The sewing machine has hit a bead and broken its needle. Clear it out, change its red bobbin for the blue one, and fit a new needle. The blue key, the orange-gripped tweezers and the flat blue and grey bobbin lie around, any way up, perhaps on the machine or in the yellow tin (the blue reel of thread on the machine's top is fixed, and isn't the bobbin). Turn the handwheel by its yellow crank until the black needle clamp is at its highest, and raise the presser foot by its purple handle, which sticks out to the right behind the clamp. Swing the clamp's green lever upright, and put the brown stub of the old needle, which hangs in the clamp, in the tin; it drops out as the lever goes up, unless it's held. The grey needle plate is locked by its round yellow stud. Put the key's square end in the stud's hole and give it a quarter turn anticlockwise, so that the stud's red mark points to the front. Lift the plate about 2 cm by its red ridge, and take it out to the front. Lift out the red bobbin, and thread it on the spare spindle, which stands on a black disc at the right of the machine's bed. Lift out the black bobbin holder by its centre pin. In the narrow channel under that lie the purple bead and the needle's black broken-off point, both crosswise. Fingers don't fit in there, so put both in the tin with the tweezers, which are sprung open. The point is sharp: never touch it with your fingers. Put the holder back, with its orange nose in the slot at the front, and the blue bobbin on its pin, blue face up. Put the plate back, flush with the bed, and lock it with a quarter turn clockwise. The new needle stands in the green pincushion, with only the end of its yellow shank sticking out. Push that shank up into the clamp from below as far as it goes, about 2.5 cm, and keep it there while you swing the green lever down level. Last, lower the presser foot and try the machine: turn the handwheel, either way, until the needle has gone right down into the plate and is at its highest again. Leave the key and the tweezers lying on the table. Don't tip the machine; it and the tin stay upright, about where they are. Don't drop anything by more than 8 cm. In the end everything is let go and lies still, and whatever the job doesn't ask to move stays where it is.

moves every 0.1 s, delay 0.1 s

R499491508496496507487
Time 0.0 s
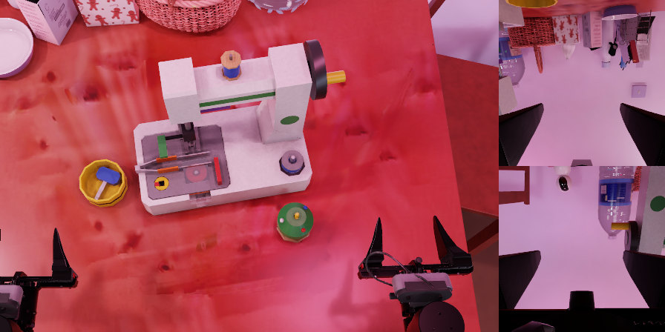C569 R567732319496504600400498496088 L415735315498504600400494499088

R499483516491491514487
R495478528489485524483
R491482535486480530489
R490488539484479533486
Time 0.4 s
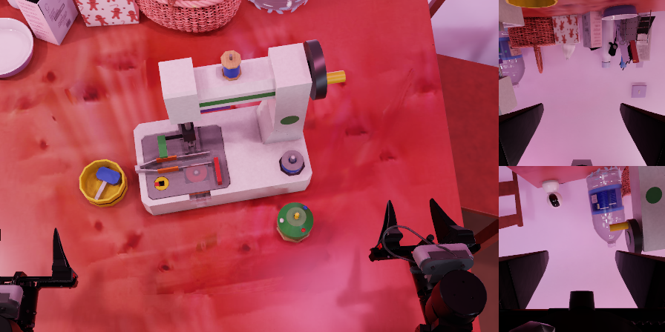C569 R568728327484518597404476488069 L415735315498504600400494499088

R489489540484479533491
R489493541484479533487
R489494542484480533491
R488496542483480532491
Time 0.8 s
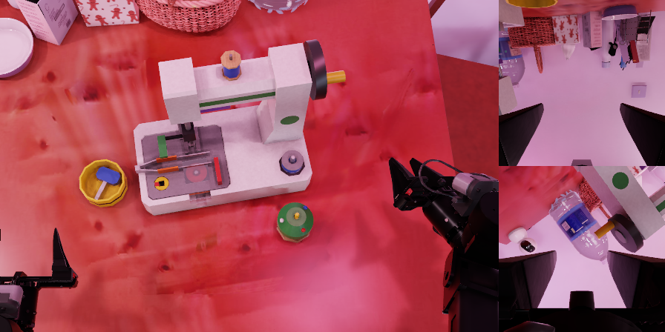C569 R565726343450526583428435477052 L415735315498504600400494499088

R488496542482480532494
R486497541482480532500
R483498541481480533500
R481498538483481530500
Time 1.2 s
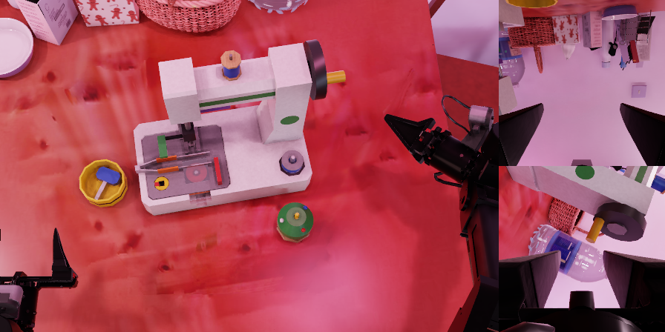C569 R561725361423517562466407484045 L415735315498504600400494499088

R480498534484483527500
R480498524489488519500
R481497517493492512500
R488497508497496505500
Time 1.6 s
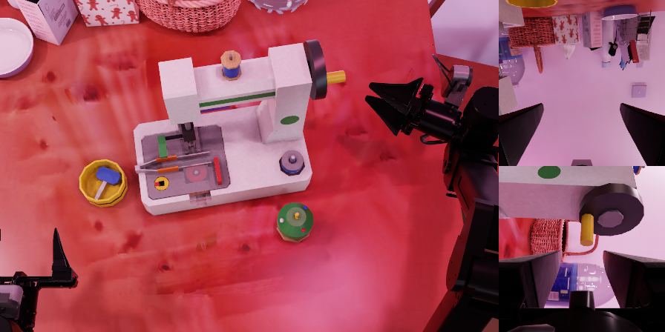C569 R553725373411502545497400499045 L415735315498504600400494499088

R496500503
R500503501
R500503501
R500503501
R500503501
R500503501
R500504501
R500504500
R500503500
R500503500
R500503500
R499503500
R491503504
R482503507
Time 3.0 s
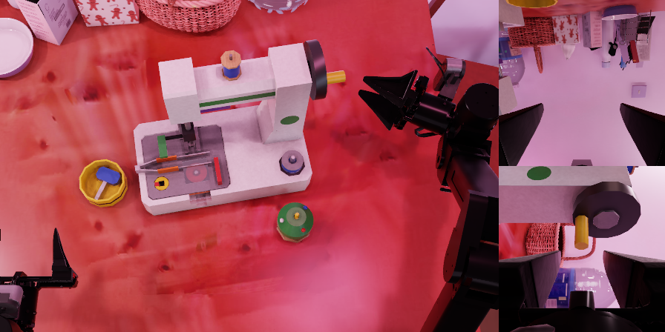C569 R551724374409500542500400500045 L415735315498504600400494499088

R476503510
R477503511
R482502511
R485502509
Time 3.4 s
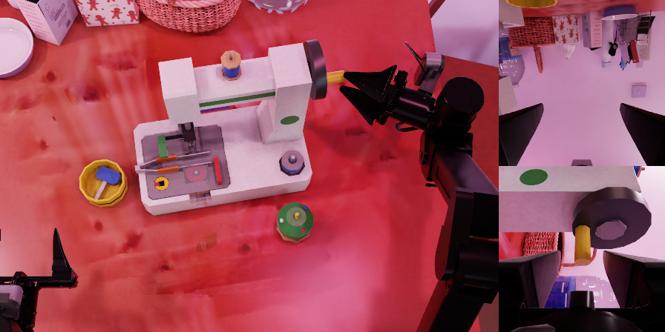C569 R543724377409500541500400500045 L415735315498504600400494499088

R488502508
R488503508499501501500
R492503506499501501495
R497502503500501501495
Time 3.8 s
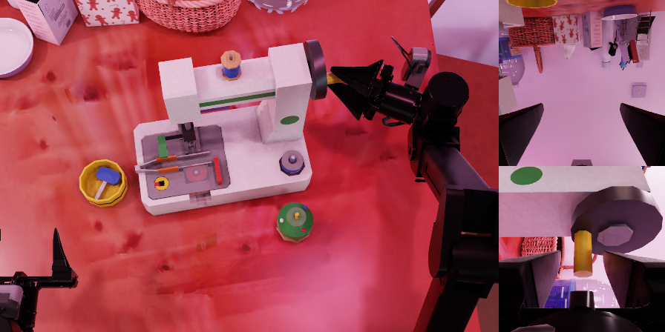C569 R538725379409500542500400501044 L415735315498504600400494499088

R500500502501501500490
R500501502501500500490
R500502502500500500490
R500502501500500500490
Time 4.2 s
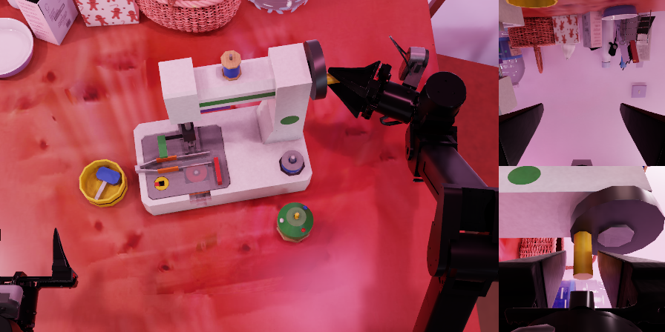C569 R537725379409500542501400501032 L415735315498504600400494499088

R500502501500501500490
R500502501500501500490
R500502501500500500490
R500502501499500500490
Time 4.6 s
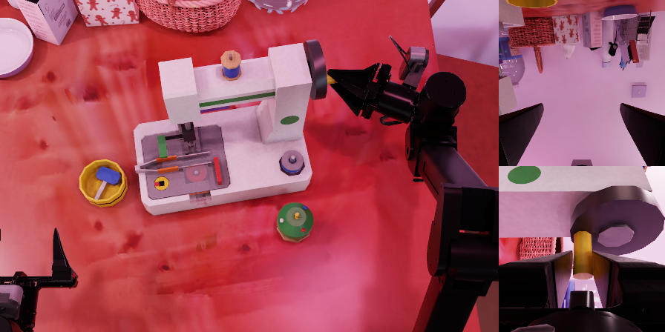C569 R537724379409499542501400500019 L415735315498504600400494499088

R500503501499500500491
R500503501499501500495
R500503501499501500495
R500503501499500500495
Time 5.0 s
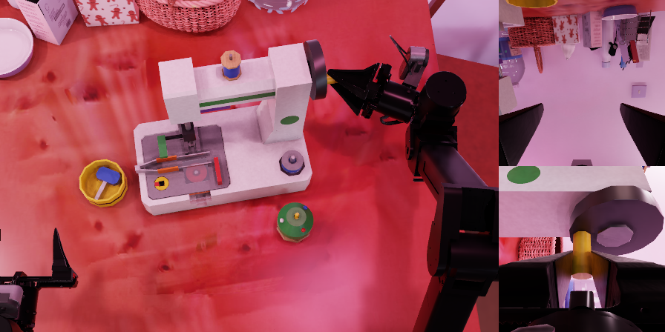C569 R537724379409499542501400500018 L415735315498504600400494499088

R500503501499500500505
R500503501
R500503501
R500503501
R500503501
R500503501
R500503501
R500503501
R500503501
R500502501
R500502501
R500502501
R501501495
R502501489
R502498485
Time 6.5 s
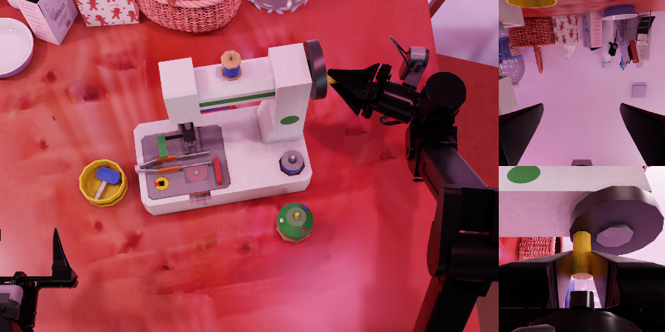C569 R537724379409499543500400499018 L415735315498504600400494499088

R502496484
R502493484
R501490484
R501487486
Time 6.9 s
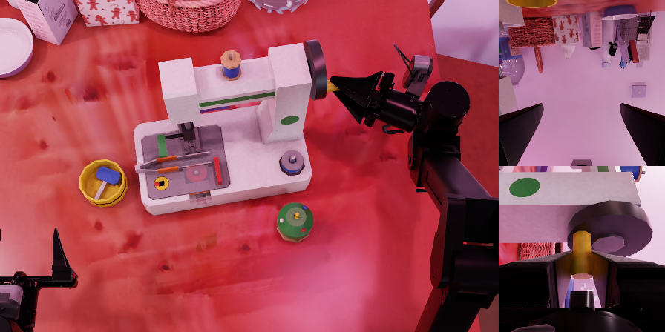C569 R538723375410500544500400500018 L415735315498504600400494499088

R501484487
R500481489
R500478491502497500500
R499475494503498500500
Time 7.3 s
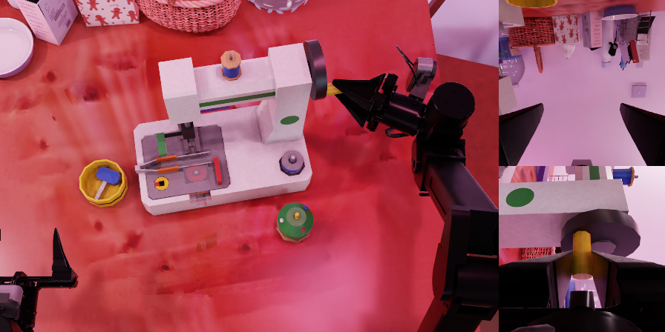C569 R539721372410501544501400504018 L415735315498504600400494499088

R499472497504498500500
R500470502506499500500
R499469506507500500500
R499469511507502499500
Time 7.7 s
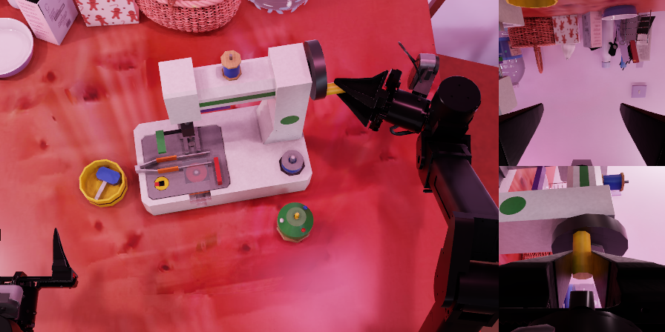C569 R539717371408502540501400507018 L415735315498504600400494499088

R498472514506503499500
R498478517505504500500
R497485519504504500500
R497490520502504500500
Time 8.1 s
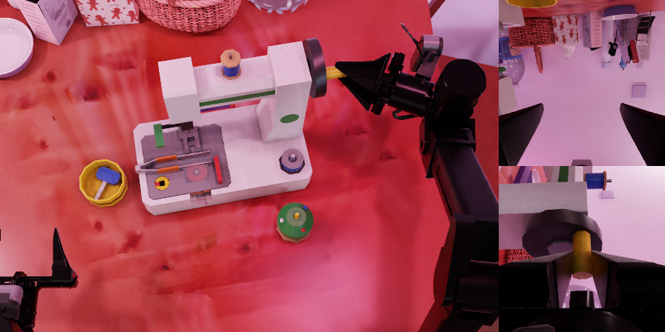C569 R538709375408500539501400502018 L415735315498504600400494499088

R497495520501504500500
R498499514500504500500
R499500508500504500500
R500501505499503500500
